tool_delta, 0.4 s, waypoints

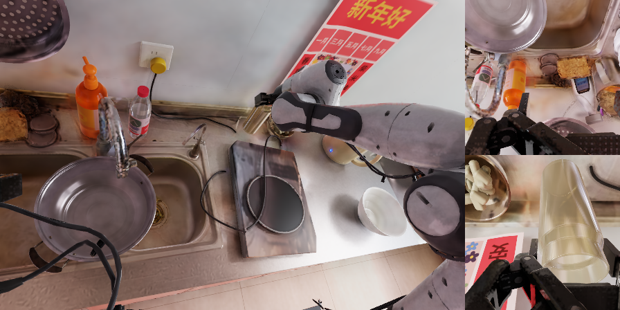R 371 658 662, -9 91 42, -98 0 -22, 64. L -214 426 153, -11 86 49, -97 0 -23, 88. Camera 828, 30 80 52, 94 -35 0

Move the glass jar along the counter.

R504585495500500500460
